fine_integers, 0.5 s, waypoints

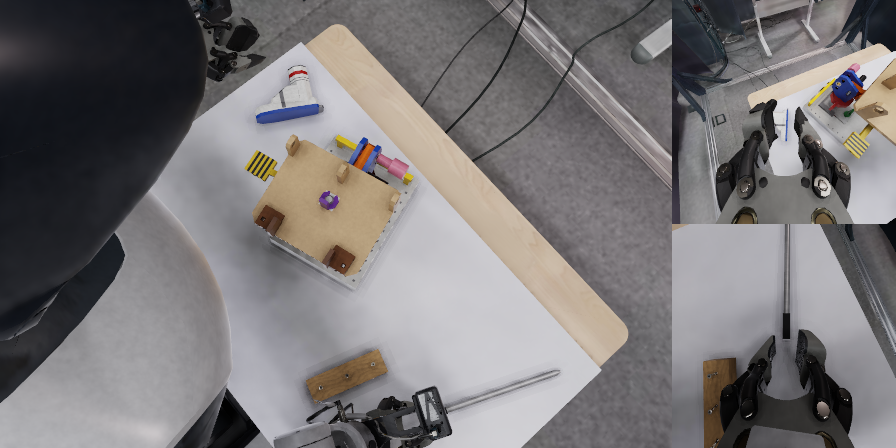R 229 -300 37, 68 -27 -68, -38 -92 -1, 28. L 374 269 250, 80 -37 -47, -42 -91 0, 22. Camera 142 -192 1115, 17 20 -96, 76 -65 0
22857,-29952,3688,26984,-5418,11885,2779,37384,26865,25042,24536,-5462,14818,2182

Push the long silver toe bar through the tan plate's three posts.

24392,-30609,2089,27000,-5408,11871,2591,37386,26866,25047,24544,-5464,14825,2288
